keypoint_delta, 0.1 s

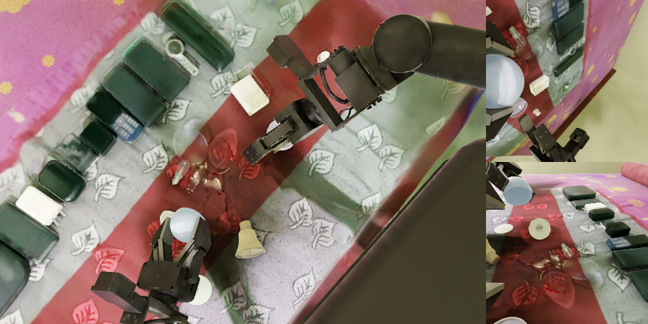R 30 862 177, -66 63 -42, 49 78 39, 81. L -95 851 51, 23 30 92, 84 -54 -3, 60. Camera 989, 0 98 18, 100 0 0

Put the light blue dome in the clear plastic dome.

R497508501493463495488486472 L504510519506466495520461514
